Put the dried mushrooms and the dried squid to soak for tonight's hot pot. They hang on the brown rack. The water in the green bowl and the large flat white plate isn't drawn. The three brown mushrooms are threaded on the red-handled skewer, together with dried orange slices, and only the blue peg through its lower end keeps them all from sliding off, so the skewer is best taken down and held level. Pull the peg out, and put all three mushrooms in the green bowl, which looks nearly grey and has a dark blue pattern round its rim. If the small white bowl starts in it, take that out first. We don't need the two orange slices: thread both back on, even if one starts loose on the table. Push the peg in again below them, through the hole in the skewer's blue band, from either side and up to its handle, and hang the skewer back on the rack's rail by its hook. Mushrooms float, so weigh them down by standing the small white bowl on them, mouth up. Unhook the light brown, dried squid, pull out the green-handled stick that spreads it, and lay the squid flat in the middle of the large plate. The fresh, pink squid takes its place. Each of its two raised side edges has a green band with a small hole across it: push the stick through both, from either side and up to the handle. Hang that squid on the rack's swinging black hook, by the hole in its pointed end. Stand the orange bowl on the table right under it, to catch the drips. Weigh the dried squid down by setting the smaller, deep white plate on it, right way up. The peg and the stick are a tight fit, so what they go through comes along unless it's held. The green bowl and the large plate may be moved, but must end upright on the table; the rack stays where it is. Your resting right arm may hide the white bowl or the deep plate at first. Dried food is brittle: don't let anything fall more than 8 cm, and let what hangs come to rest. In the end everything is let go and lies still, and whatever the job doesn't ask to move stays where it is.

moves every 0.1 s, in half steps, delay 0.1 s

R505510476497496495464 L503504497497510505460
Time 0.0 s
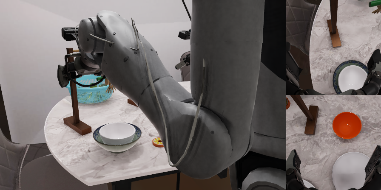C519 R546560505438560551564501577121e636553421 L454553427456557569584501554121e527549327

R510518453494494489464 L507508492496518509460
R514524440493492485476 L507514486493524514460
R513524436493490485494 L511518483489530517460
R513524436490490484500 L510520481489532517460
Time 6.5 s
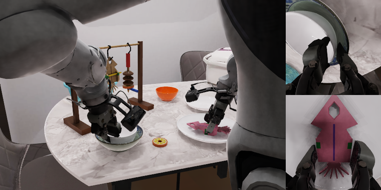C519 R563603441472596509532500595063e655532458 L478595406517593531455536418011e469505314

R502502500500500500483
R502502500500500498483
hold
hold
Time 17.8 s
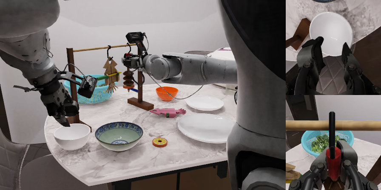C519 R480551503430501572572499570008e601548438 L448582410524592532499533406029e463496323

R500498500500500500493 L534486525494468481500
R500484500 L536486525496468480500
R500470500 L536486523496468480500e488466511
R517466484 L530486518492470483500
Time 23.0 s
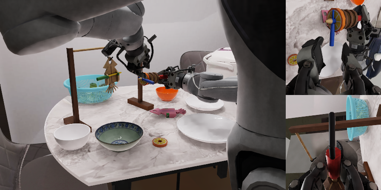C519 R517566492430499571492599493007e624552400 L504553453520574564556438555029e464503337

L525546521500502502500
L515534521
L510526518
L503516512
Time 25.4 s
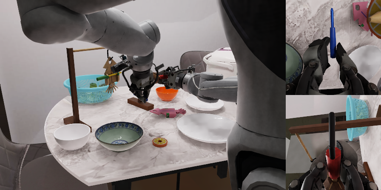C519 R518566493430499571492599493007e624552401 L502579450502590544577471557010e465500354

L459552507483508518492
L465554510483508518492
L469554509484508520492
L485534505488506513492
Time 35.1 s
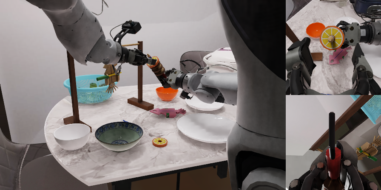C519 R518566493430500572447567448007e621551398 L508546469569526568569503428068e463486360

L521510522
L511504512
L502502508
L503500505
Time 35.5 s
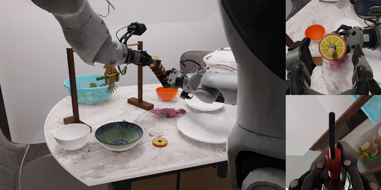C519 R518566493430500572447567448007e621551398 L513547474569526567569503428068e466488365

L500500502500500498470
L500500502500500498470
L500500502500500500480
L500498502500500500491
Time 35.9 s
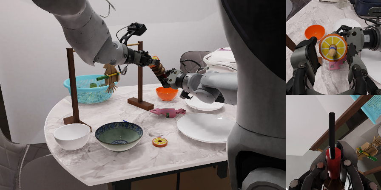C519 R518566493430500572447567448007e621551398 L513547474569526567569503428048e466488365

L500500500500500500491
L500500500500500500491
L487478486
L474458475
L462440465
L459436462e479472443
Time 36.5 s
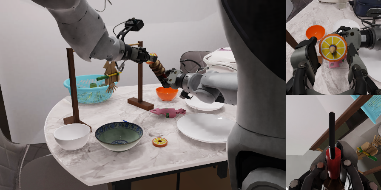C519 R518565492430499571447567448007e621551398 L510542471570526567569502428048e464485361

L460452457495500507490e481472443
L464470455490500512490
L480502457483500518490
L491532459478500523490
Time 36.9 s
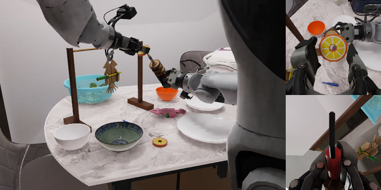C519 R518566493430500572447567448007e621551398 L503535462568534565569502427048e461479351

L505550464478502523490
L508554472482502520490
L515560476483502516490
L518562480485500516490
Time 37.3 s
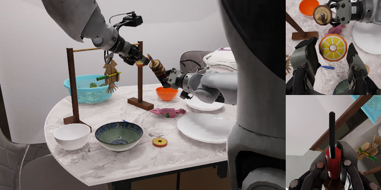C519 R518566493430500572447567448007e621551398 L504546456561554558568502427048e460475350

L518562480486500513490
L520562477486502511490e502520508
L518566478486502513490e502526508
L518564480490502510490
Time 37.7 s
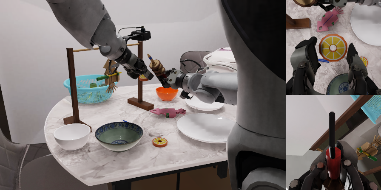C519 R518566493430500572447567448007e621551398 L507559452555565552568502426048e461477352

L520562479490502510490
L518568478488500511490
L518566478488500511490
L516568478488502511490
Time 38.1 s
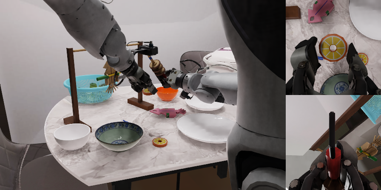C519 R518566493430500572447567448007e621551398 L510571448549573547567502426048e462481355

L515568483488502511490
L511570485488500511490e511536522
L512570487488500511490e512542520
L512568491490500510490
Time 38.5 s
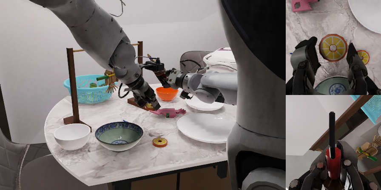C519 R518566493430500572447567448007e621551398 L512585445543581540567502426048e463486360

L507562496493502506490
L503556495
L499546496
L501528496
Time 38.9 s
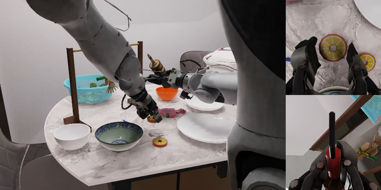C519 R518566493430500572447567448007e621551398 L514596444541583537566501425048e466492364

L500522498
L498522500
L498524498
L498520498
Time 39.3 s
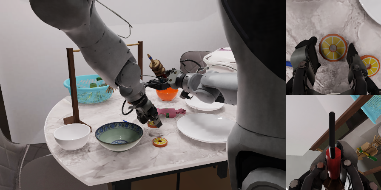C519 R518566493430500572447567448007e621551398 L514601444541583537566501425048e467495366

L500518498
L500518498
L499518496
L499516496
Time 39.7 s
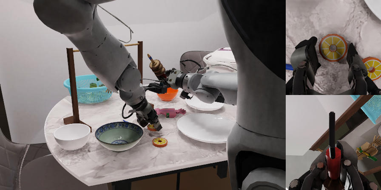C519 R518566493430500572447567448007e621551398 L514604444541583537566501425048e468497367

L500510498
L500506498e501510494
Le498508492
hold
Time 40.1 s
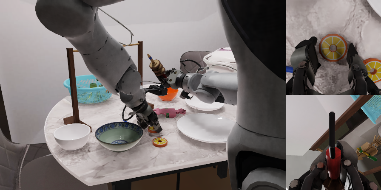C519 R518566493430500572447567448007e621551398 L514605444541583537566501425048e469498367

hold
hold
hold
hold
hold
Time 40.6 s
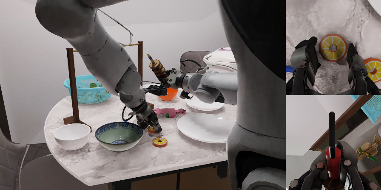C519 R518566493430500572447567448007e621551398 L514605444541583537566501425048e469499366

hold
L500500500500500502514
L500500500500500502512
L500498502500500500509
hold
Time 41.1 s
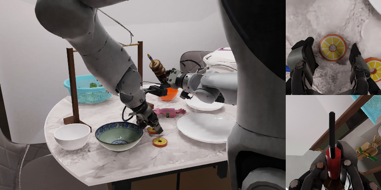C519 R518566493430500572447567448007e621551398 L514606444540584537566501425059e468499366

hold
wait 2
L500474502
L500450502
L496444511509498494509
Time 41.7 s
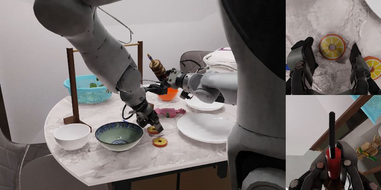C519 R518566493430500572447567448007e621551398 L514603444540584536566501425059e468497365

L492452518515498486509
L486450521520500479506
L480438531524500476500
L471428535523498475500
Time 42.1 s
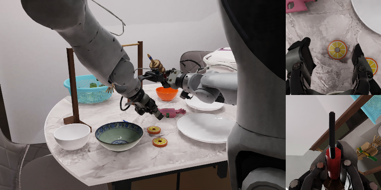C519 R518566493430500572447567448007e621551398 L513591448550573546566502425068e465494360

L469422537525496474500e492510465
L464414543526496476500e493512469
L466410542525498474500
L473404545524498476500
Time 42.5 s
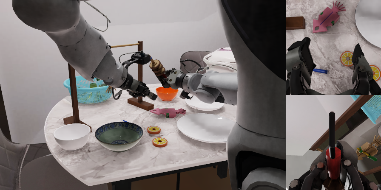C519 R518566493430500572447567448007e621551398 L509576455561556556567502426068e464495355

L477406544522496477500
L494406546520498479500
L506410548519498482500
L531444547514500487500
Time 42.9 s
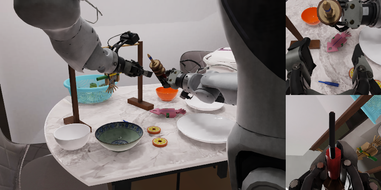C519 R518566493430500572447567448007e621551398 L505554465568533565569502427068e464495356

L539478547509500492500e515522532
L543502538
L536514533
L523512520
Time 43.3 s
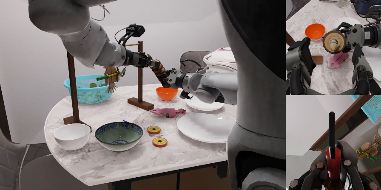C519 R518566493430500572447567448007e621551398 L513549474569526567569503428068e466497361

L512508510
L503506505
L505506503
L502504502498500500466
